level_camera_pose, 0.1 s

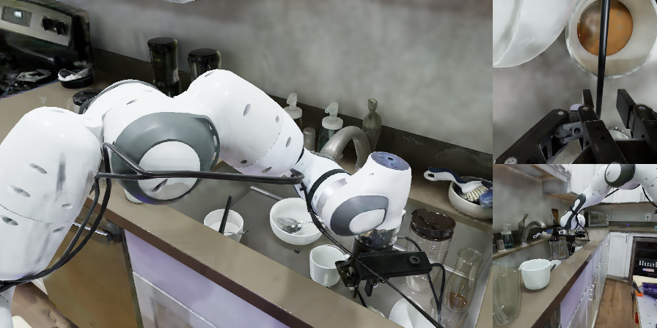R 256 716 607, 0 100 -1, -99 -1 -12, 30. Camera 623, 0 53 85, 100 0 0
R564679402500600499401499488030

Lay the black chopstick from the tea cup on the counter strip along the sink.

R565683402499600500401499487030
